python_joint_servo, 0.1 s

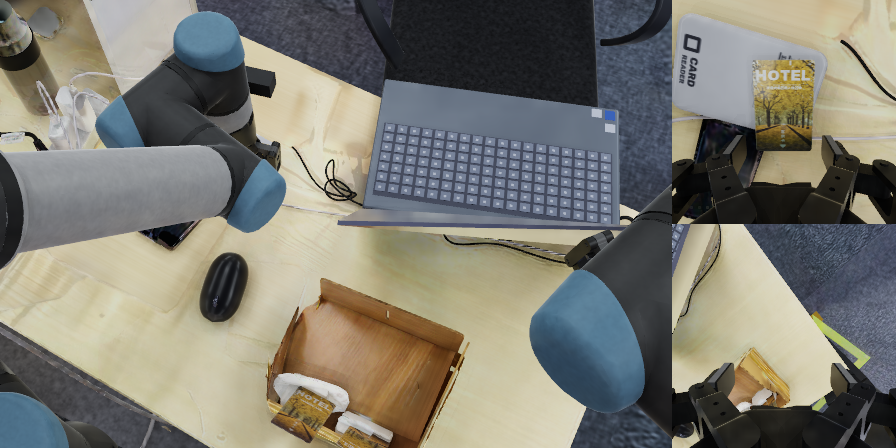R joints -204 -116 115 -90 -89 18, 337 -248 304, 1 1 -100, -66 -75 -2, 85. L joints -195 -78 125 -137 -90 -25, 473 259 47, 0 0 -100, 17 -98 0, 67. Camera 12 -120 984, 42 20 -88, 43 -90 0
right.servo_j([-3.560, -2.020, 2.014, -1.571, -1.557, 0.311])
right.gripper.move(0.085)
left.servo_j([-3.412, -1.365, 2.187, -2.389, -1.572, -0.442])
left.gripper.move(0.067)

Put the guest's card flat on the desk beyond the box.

left.servo_j([-3.445, -1.396, 2.284, -2.563, -1.515, -0.471])
